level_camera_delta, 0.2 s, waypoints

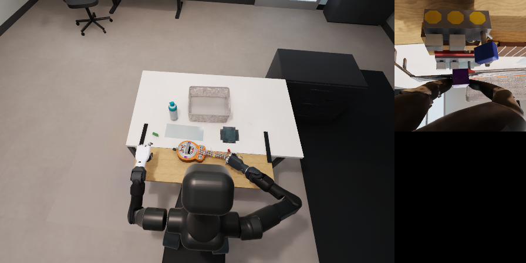R 256 1185 520, 6 64 76, -99 -4 11, 18, tips -16 96 167, -15 140 177, -33 104 137, -39 104 115, -53 104 115. L -270 1110 529, 46 75 47, 9 -57 82, 54, tips 41 99 150, 42 174 146, 50 116 106, 63 116 91, 86 113 82. Camera 1286, 2 86 52, 100 -2 0

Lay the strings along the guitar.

R491501503501500500482t500500500i500500500 L498499499499500501504t500500500i500499500l500500500
